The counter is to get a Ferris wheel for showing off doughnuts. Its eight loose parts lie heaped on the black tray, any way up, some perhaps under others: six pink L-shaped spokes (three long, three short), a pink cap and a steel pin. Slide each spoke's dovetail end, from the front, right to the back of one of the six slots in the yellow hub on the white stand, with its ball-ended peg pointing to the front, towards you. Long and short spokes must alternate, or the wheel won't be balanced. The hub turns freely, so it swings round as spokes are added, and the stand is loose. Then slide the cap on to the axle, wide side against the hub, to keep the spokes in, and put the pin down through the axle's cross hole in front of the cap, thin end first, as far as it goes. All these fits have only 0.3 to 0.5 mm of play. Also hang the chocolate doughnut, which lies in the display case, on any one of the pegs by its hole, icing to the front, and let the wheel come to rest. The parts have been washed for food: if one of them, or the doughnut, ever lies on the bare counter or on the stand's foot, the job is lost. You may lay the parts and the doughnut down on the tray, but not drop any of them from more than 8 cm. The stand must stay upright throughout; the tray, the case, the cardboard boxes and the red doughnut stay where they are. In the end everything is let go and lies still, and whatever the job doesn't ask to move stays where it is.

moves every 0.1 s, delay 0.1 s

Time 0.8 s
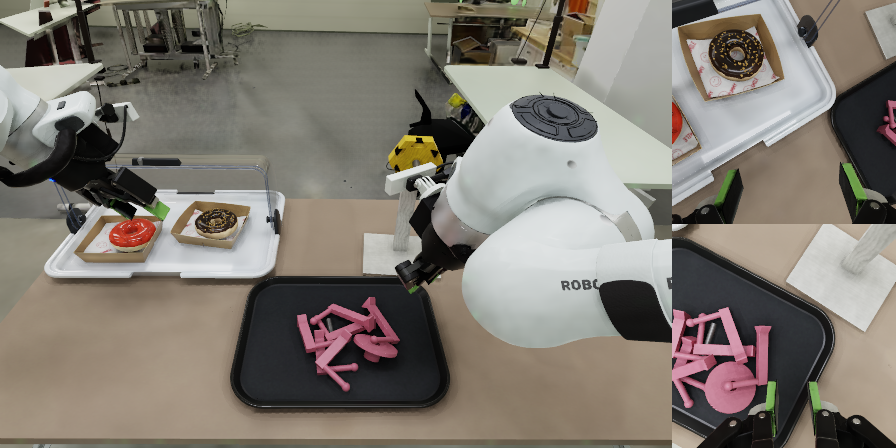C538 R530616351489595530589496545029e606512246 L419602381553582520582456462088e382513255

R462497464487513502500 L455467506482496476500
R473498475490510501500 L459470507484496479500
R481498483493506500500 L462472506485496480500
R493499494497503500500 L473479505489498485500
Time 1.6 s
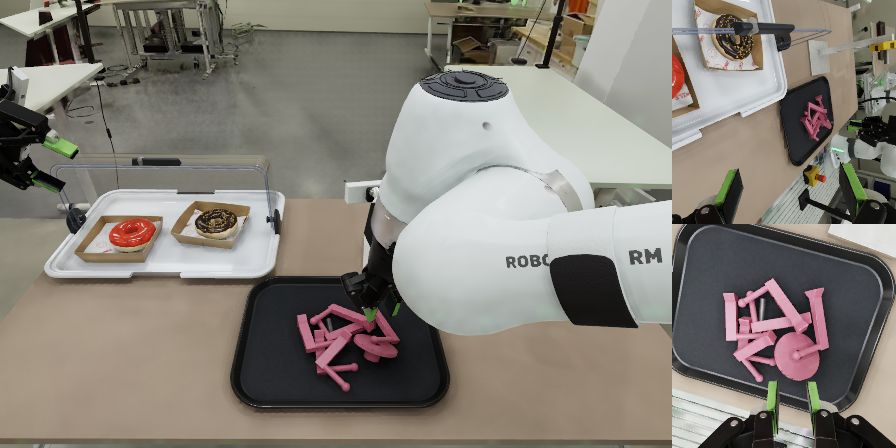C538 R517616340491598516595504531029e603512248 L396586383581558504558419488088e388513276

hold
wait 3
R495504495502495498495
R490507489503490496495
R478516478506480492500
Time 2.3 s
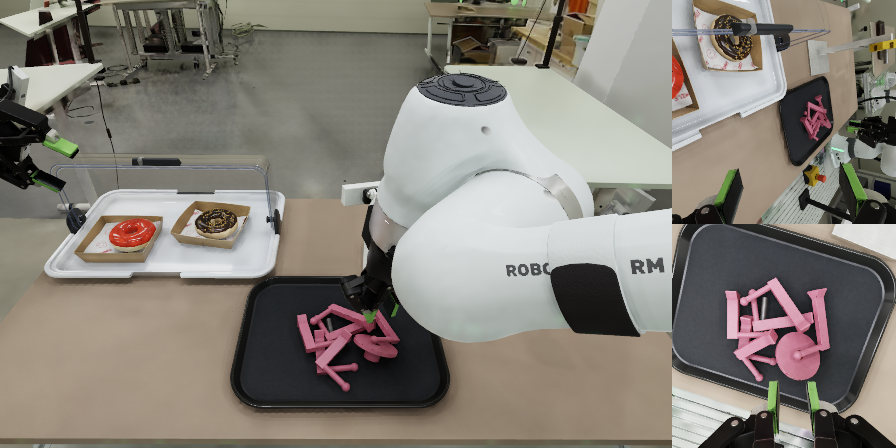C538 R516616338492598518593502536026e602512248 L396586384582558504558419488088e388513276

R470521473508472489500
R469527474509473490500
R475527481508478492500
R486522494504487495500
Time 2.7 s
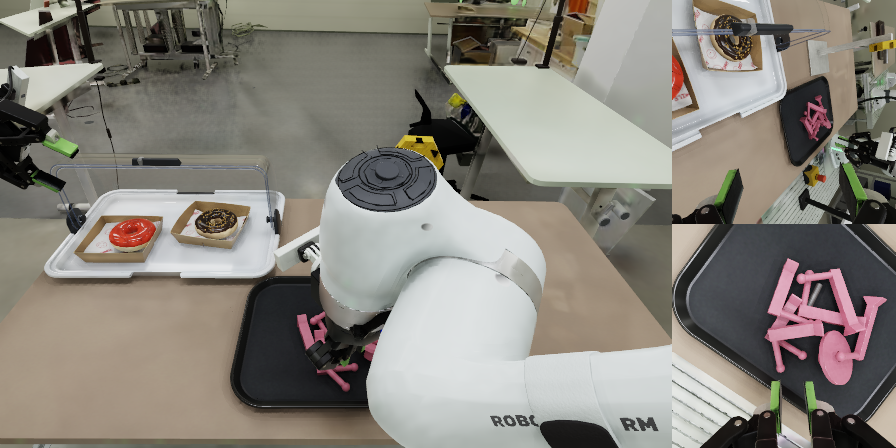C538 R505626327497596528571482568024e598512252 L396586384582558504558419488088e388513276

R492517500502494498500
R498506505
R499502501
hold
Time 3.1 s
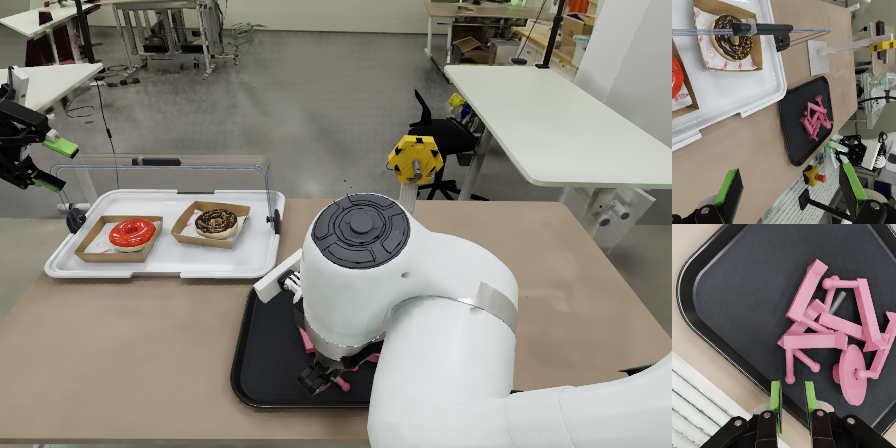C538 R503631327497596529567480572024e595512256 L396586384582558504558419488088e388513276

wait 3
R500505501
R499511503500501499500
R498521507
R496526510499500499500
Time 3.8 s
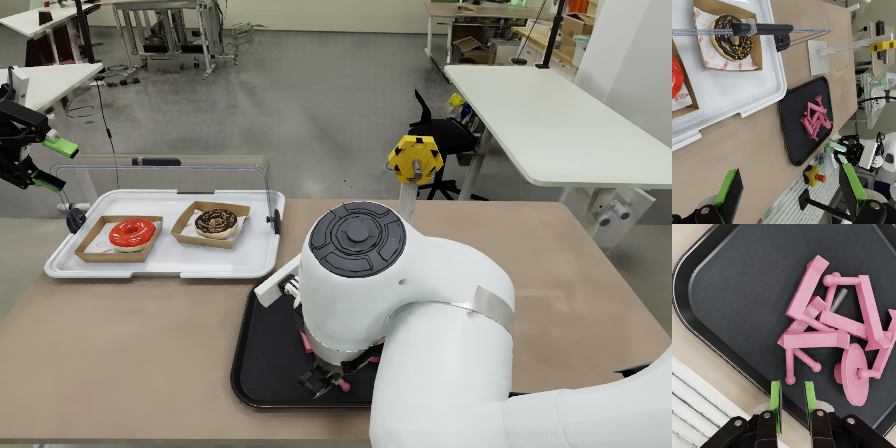C538 R503635327499596529567479571024e593512260 L396586384582558504558419488088e388513276

R497525509
R497520507
R498511504
R499506503
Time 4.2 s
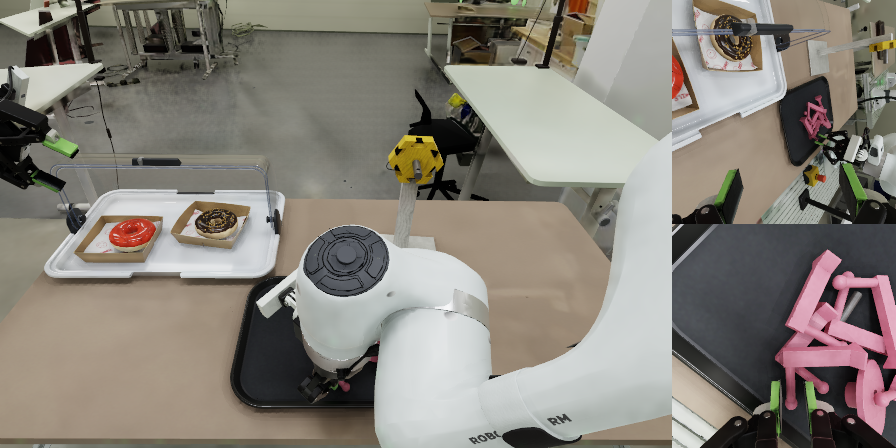C538 R502643330499596528567479571024e590513269 L396586384582558504558419488088e388513276

R498502502
R498501501
R498501500500500500475
R499500501500500500475
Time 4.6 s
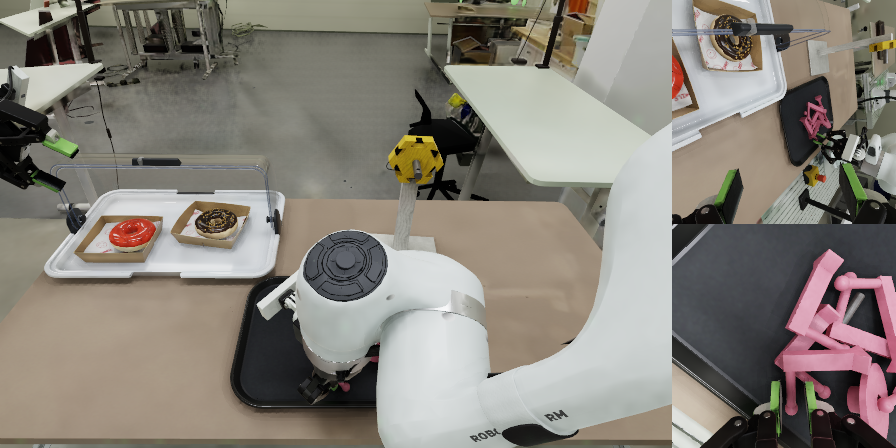C538 R502644330499596529567479571023e589513271 L396586384582558504558419488088e388513276

R499500501500500500478
R500500501500500500487
R500500500500500500492
R500500500500500500492
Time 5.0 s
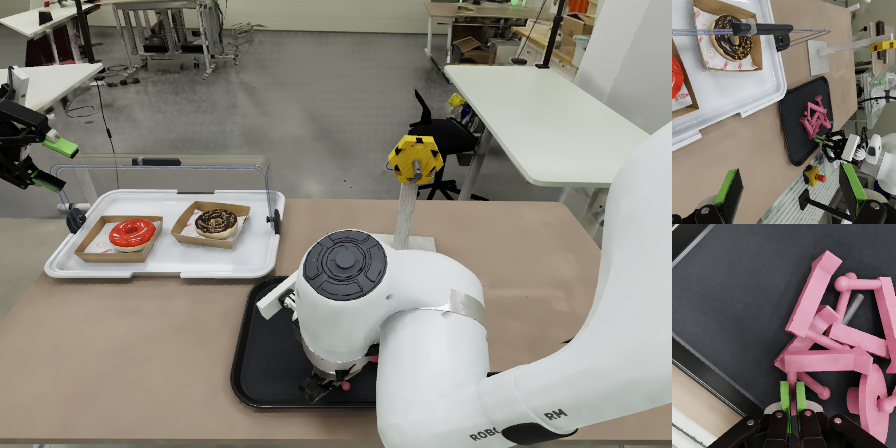C538 R502644331499596529567479571008e589513270 L396586384582558504558419488088e388513276

R500500500500500500492
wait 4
R500496500
R500492500
R500478500
R500468499
R501467498
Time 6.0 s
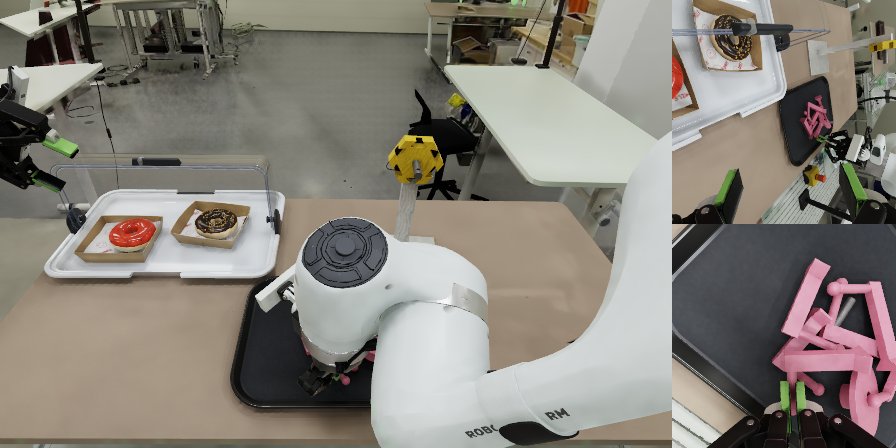C538 R502638331499596529567479571008e590512267 L396586384582558504558419488088e388513276

R501475497
R501489499
R500496500
hold
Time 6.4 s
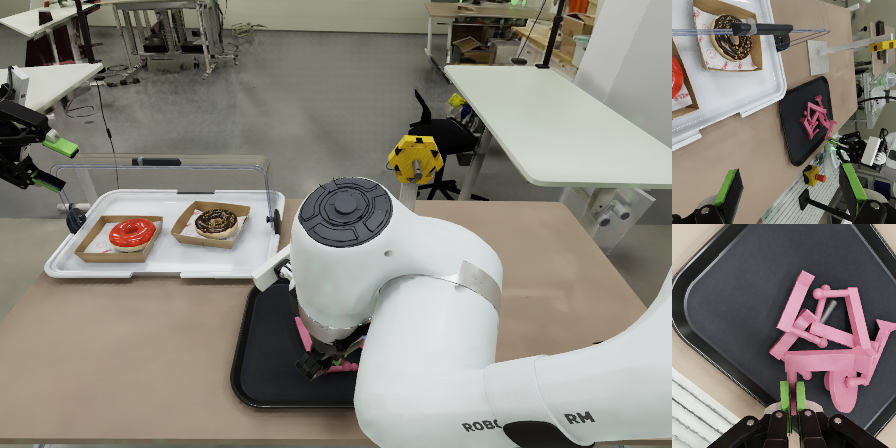C538 R502630331499596529567479571008e593512259 L396586384582558504558419488088e388513276

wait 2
R501493506498503503492
R503486513496507505492
R507470528493513510492
R509461536490518512492
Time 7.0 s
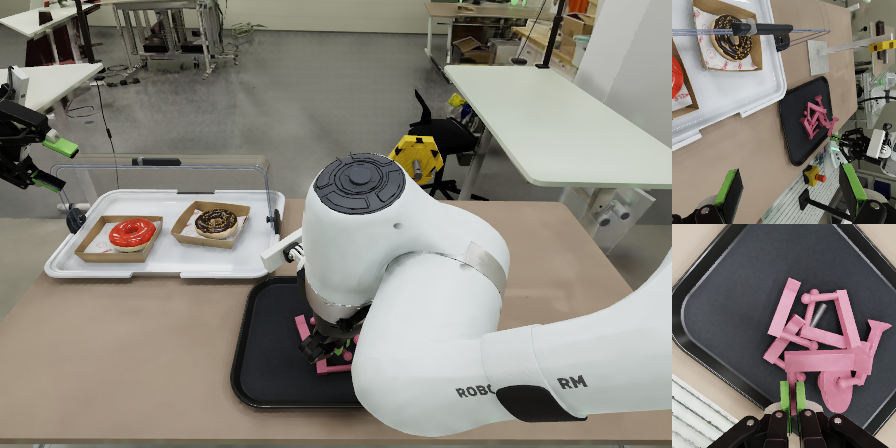C538 R503626335496597525574486566008e595511259 L396586384582558504558419488088e388513276

R511452544488521515492
R510452544487523515492
R510451545487523516492
R510451545487523516492
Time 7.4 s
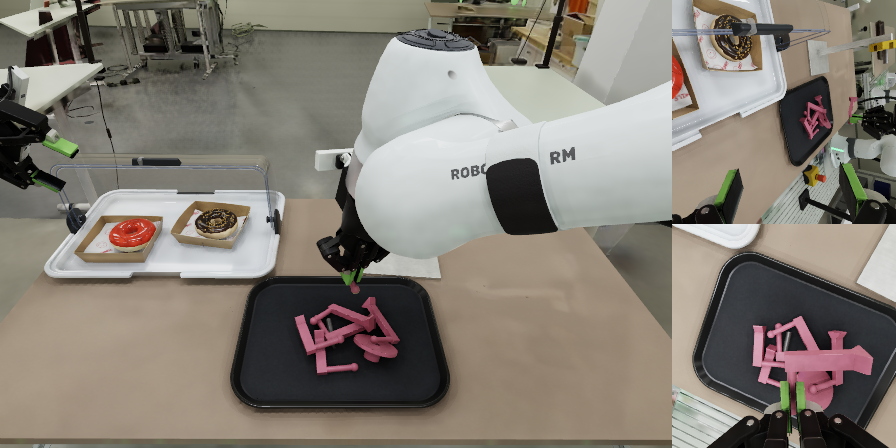C538 R508604356479597512593516534008e598511261 L396586384582558504558419488088e388513276

R509451546487523516492
R509452546487522516492
R508453544488521515492
R508456544489520514492
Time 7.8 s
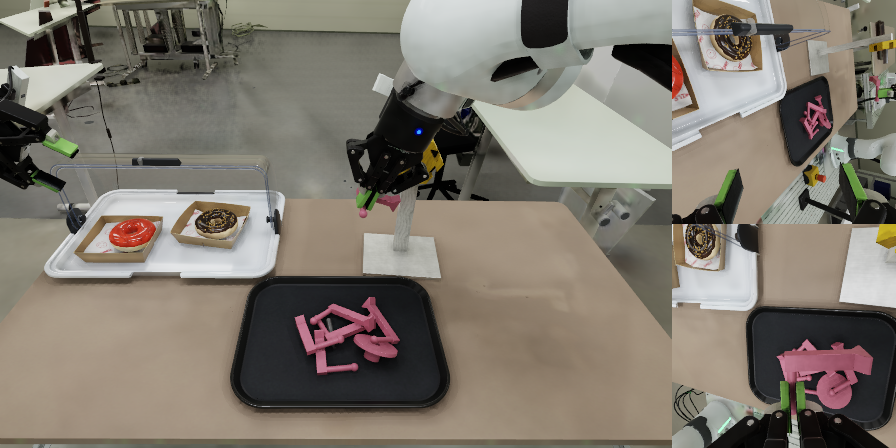C538 R512587373462592506592538501008e599511267 L396586384582558504558419488088e388513276

R505469539492514509492
R504479534494509506492
R500491523497504503492
R500495514
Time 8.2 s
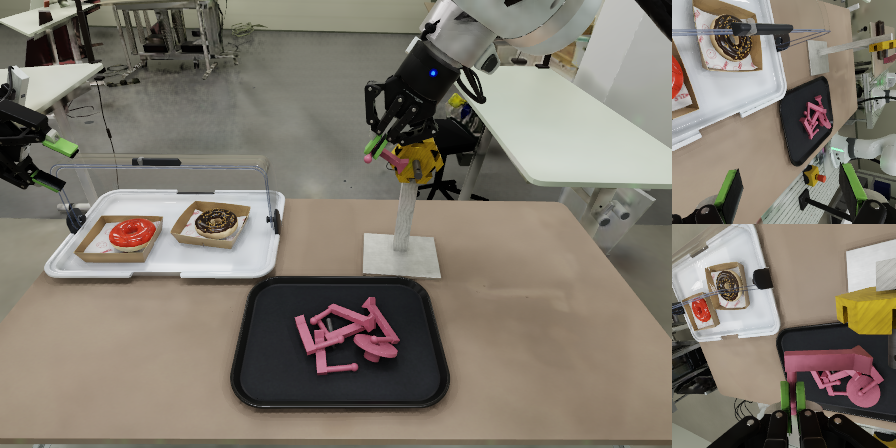C538 R515576389451587505585548479008e598512276 L396586384582558504558419488088e388513276

R500499504
hold
hold
hold
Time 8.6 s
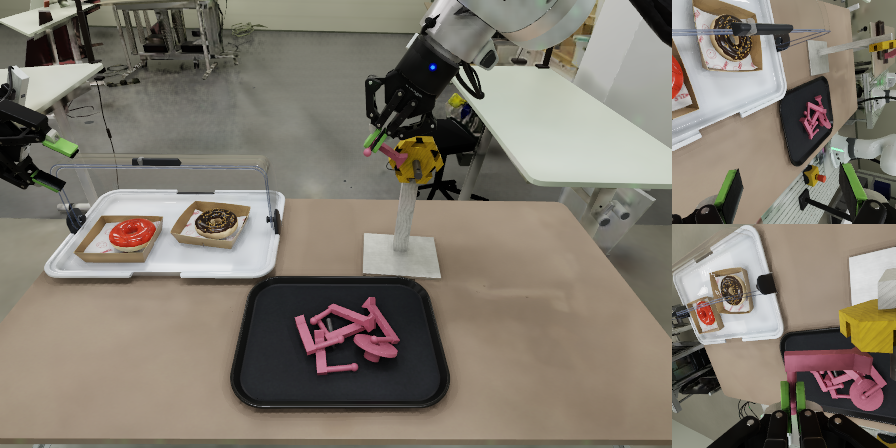C538 R515575391451587504585549479008e598513279 L396586384582558504558419488088e388513276

R500498503498500499492
R500497506497499499492
R500498508
R500500507
R500500504
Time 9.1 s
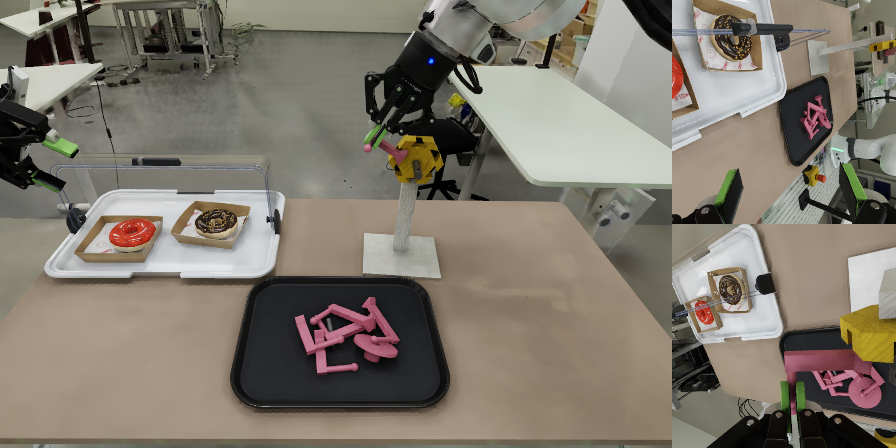C538 R515575393451587502585548478008e597514283 L396586384582558504558419488088e388513276

R499498503
R498499503
R498499502
R499500499502497500492
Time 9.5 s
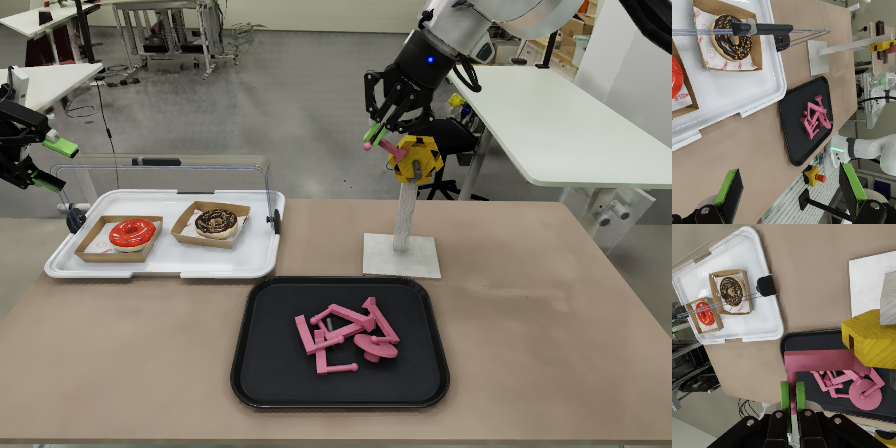C538 R514574394451587502585548479008e597514283 L396586384582558504558419488088e388513276

R500500498503495500492
R501500498504494500492
R501500498504494500492
R502500499504495500492
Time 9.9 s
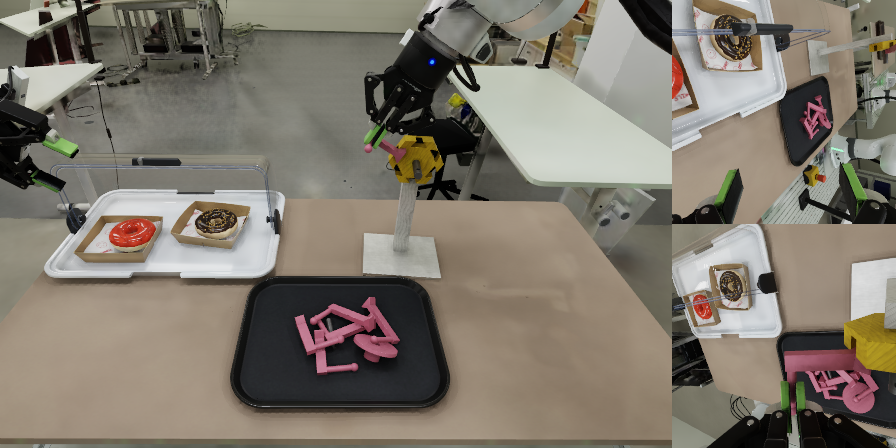C538 R515575393452588501587548487008e597514283 L396586384582558504558419488088e388513276

R502500499504495500492
R501500500502497500492
hold
hold
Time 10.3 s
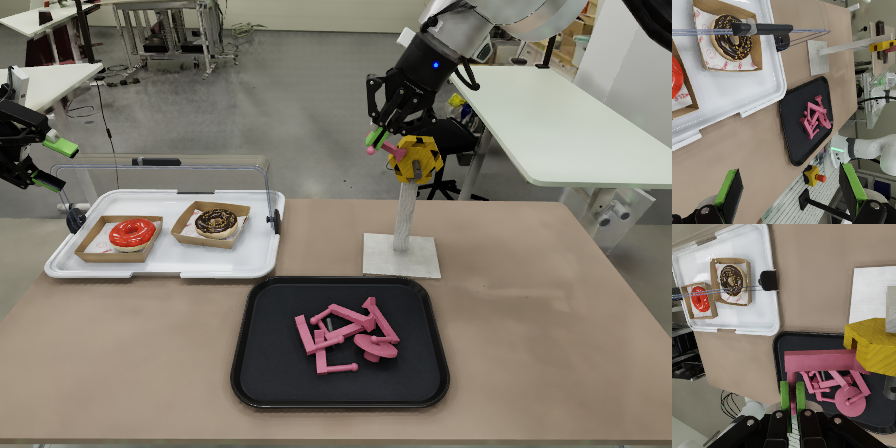C538 R515575393452588502587548494008e597514283 L396586384582558504558419488088e388513276

hold
R501499504
R501499507
R501499507
R501499506500500501492
R501499504
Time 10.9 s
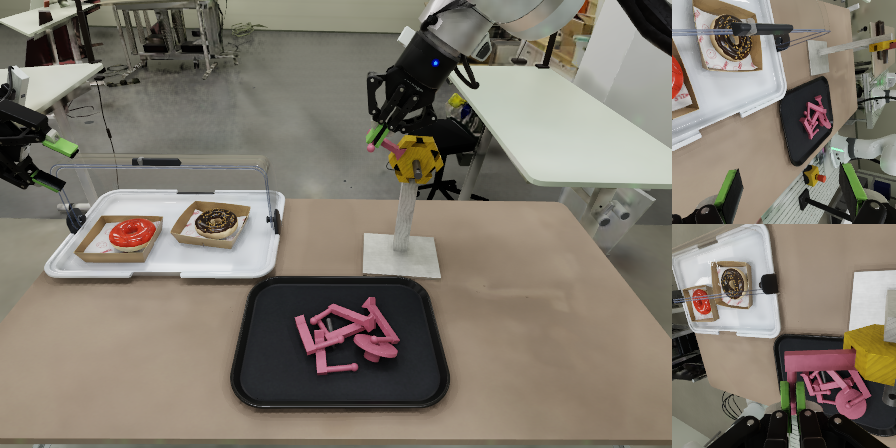C538 R515575395452587502587548493008e597514284 L396586384582558504558419488088e388513276

R501499503
hold
hold
hold
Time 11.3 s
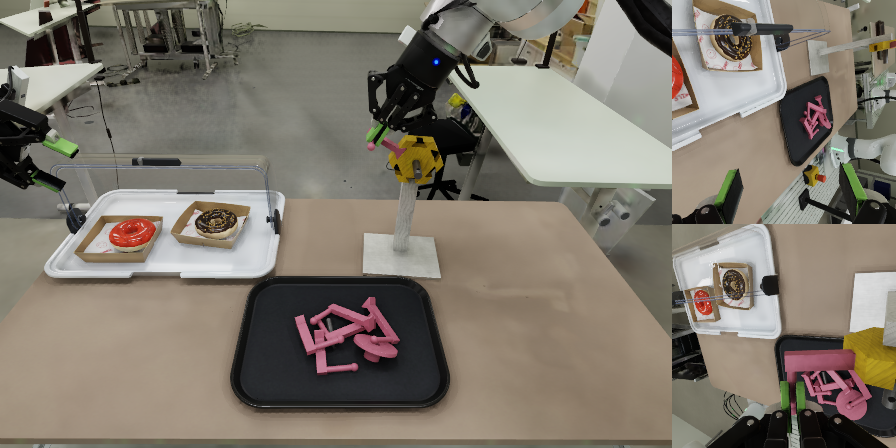C538 R516575396451587501587549493008e597514285 L396586384582558504558419488088e388513276

R500500500500500500531
R500500500500500500531
R500500500500500500530
R500500499500500500521
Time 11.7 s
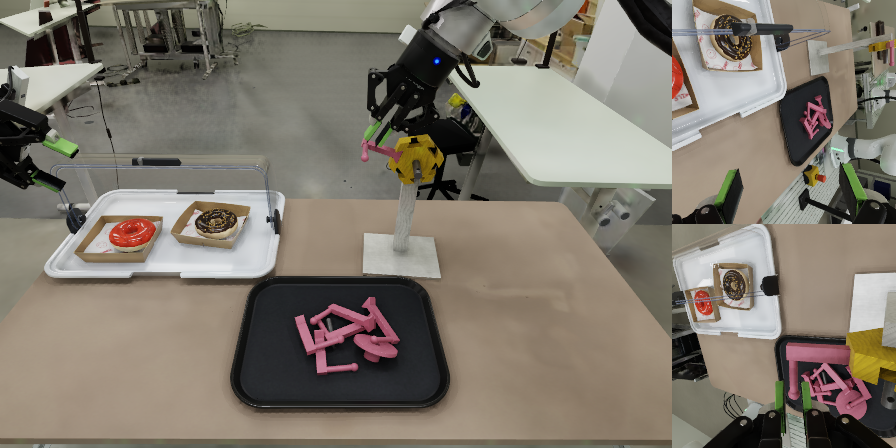C538 R516575396451587502587549493021e597514285 L396586384582558504558419488088e388513276

R500500499500500500513
R500500499500500500505
hold
hold
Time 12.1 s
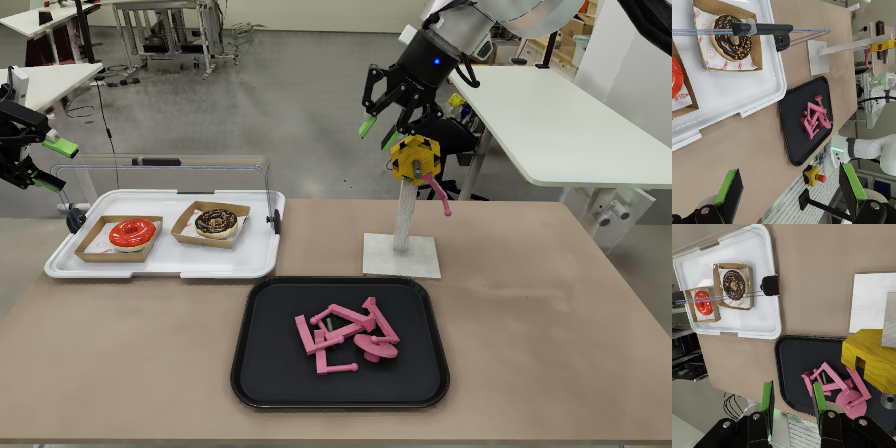C538 R516575396451587502587549493039e597514285 L396586384582558504558419488088e388513276

hold
hold
hold
hold
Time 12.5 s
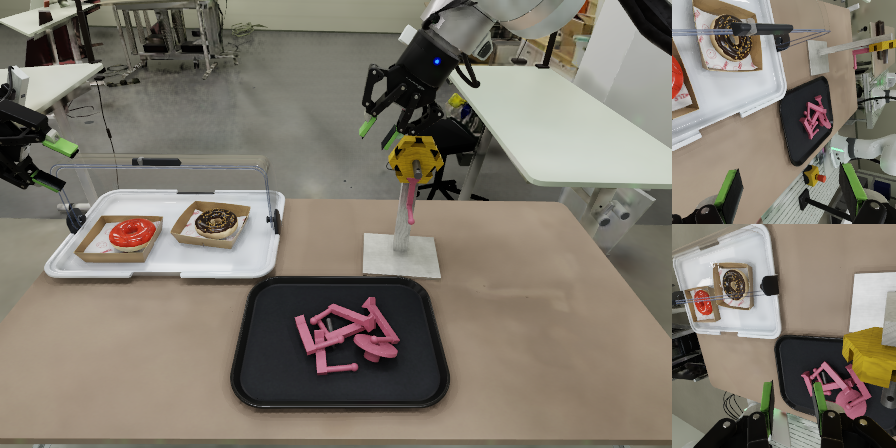C538 R516575396451587502587549493039e597514284 L396586384582558504558419488088e388513276

hold
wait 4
R502496500 L508503498501504503460
R504492500 L517506496502508505460
R516486498500499501500 L536513494505516510460
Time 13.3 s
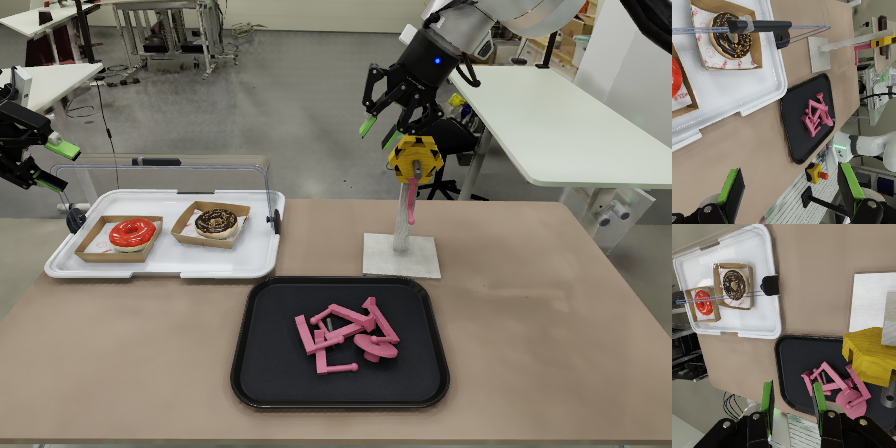C538 R516574396451587502587549493039e597514284 L398586383580560501559421485080e388513276

R525483497501498501500 L547518492507522514460
R542490494502497502500 L558522490508527516468
R551499490503497503500 L559522490508529516478
R561509487504496504500 L558524489508530514488
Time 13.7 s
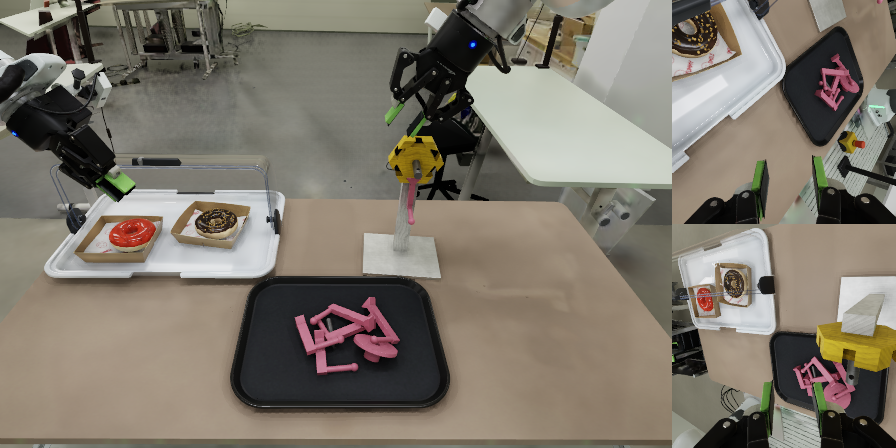C538 R529569394449586503586551497039e600512278 L419593379564575483563436455039e391513275

R563512487505495505500 L558523491509530513500
R562514486505495505500 L558523491508531512500
R562514488505496505500 L558522491508532511500
R562512487505496504500 L558523491508533510500
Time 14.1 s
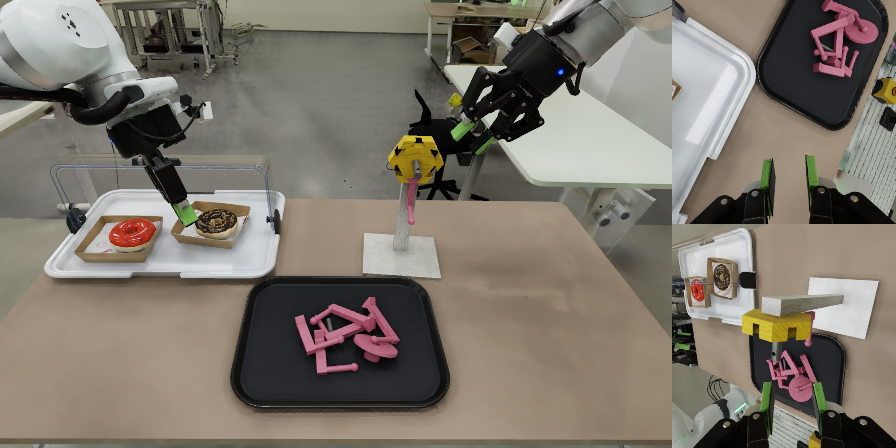C538 R558574389443582506582557507039e606511266 L447604374534589469540456419032e401514280

R562512487505495504500 L558523492508533509500
R562513487505495504500 L558523491507533507500
R562513488504495504500 L559522492507533506500
R562512488505495504500 L559523493506534505500
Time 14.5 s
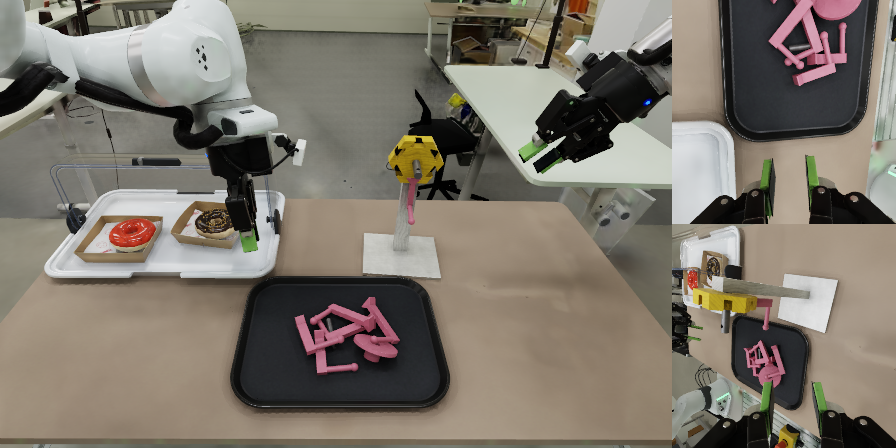C538 R582579385439579508579560515039e609510261 L470612370511594468504468405032e414516285

R563511488505495504500 L559522493506534504500
R560512489504495504500 L558523493505533503500
R555512490503495504500 L558523493505533502500
R539508494503496502500 L547524493504528501500
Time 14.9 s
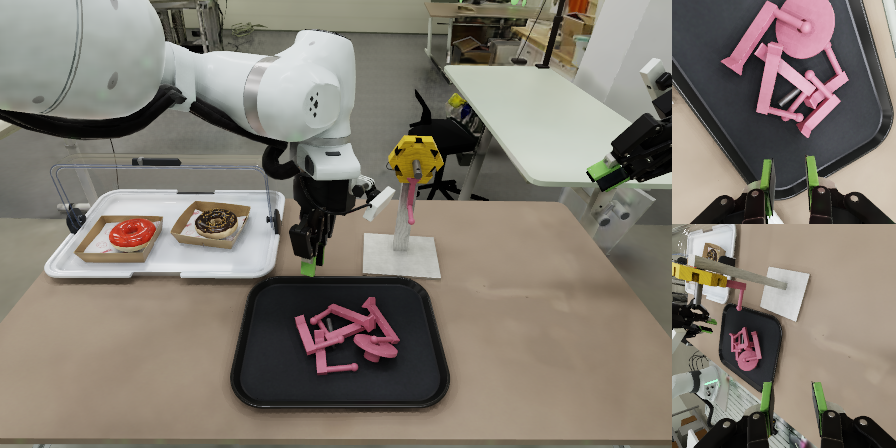C538 R607584380433574509574563524039e612510262 L495621366492597477458476413032e430522288

R526505496502497501500 L537525495503522501500
R510501498 L517521497501512500500
R504500500 L507516498500505501500
L499508500
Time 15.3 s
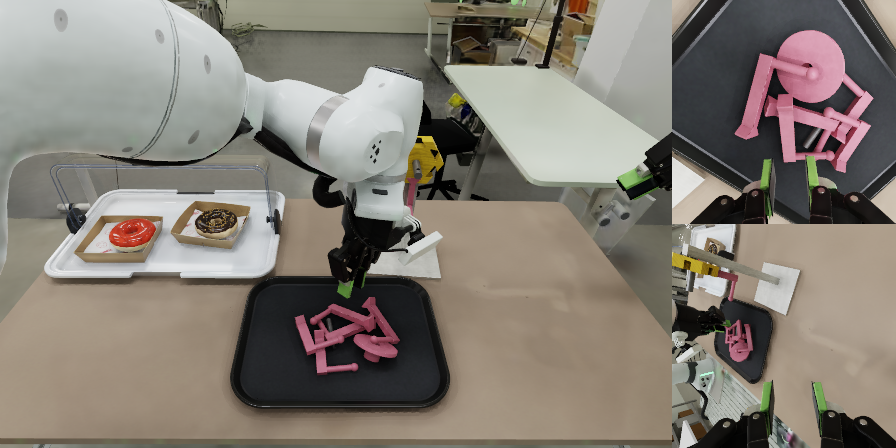C538 R616586378432572509572564528039e614511266 L508629363486598484436479426032e439527290

L499505500
L499503501
L499503500
L499503500
L499503500
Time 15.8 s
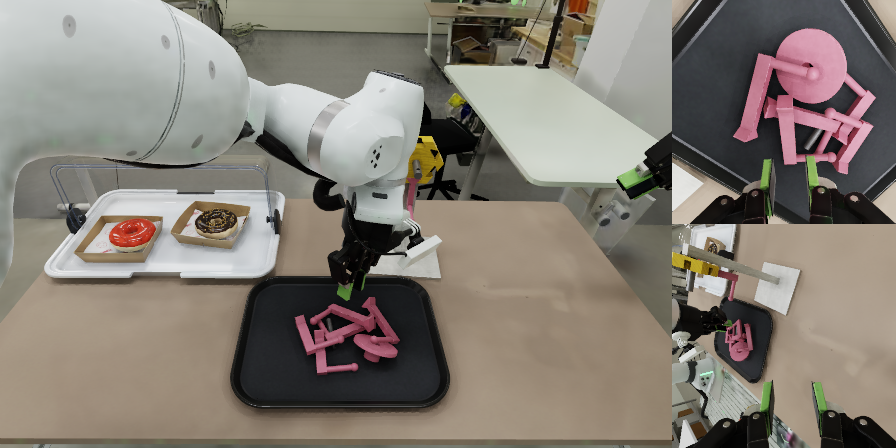C538 R616585378432573509572564528039e614511266 L508630363486598484436478426032e439528290

L500502501
hold
hold
hold
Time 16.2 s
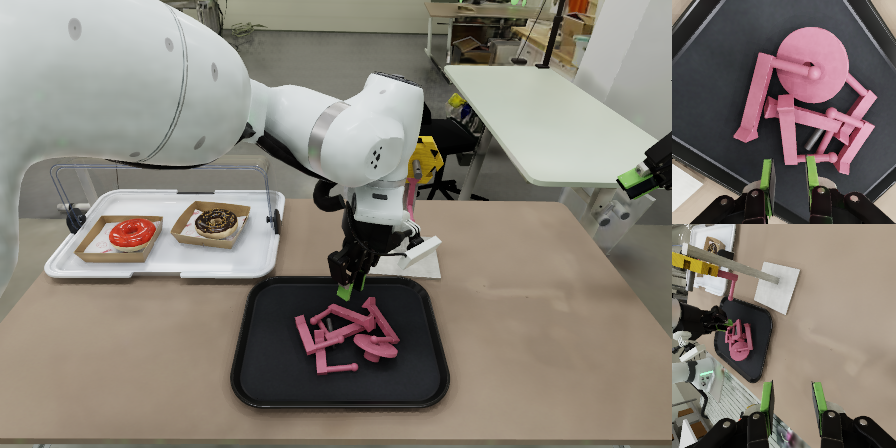C538 R616585378432573509572564528039e614511266 L508631363486598484436478427032e439528290

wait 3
L499506499
L499512499
L498522499499500499500
L498527498
